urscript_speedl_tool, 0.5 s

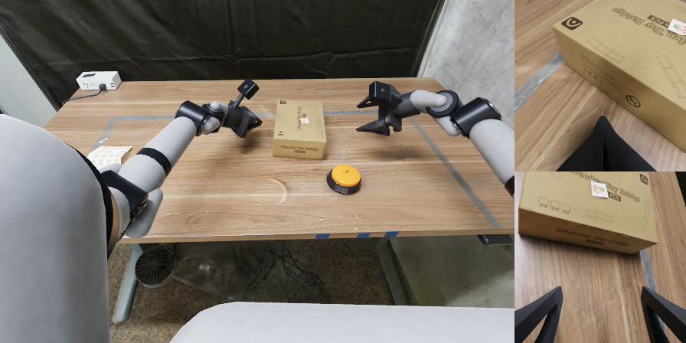R 281 397 581, -64 61 46, 12 -51 85, 66. L 3 451 631, 71 51 49, 56 0 -83, 0. Base. Camera 507, 0 72 69, 100 0 0

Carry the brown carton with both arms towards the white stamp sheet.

speedl(in_tool([0.000, 0.000, 0.000, 0.00, 0.00, 0.00]), a=5) # right
rq_move(69) # right
speedl(in_tool([0.011, 0.005, 0.017, -0.01, 0.02, -0.04]), a=5) # left
rq_move(255) # left
set_base([0.000, 0.000, 0.000])
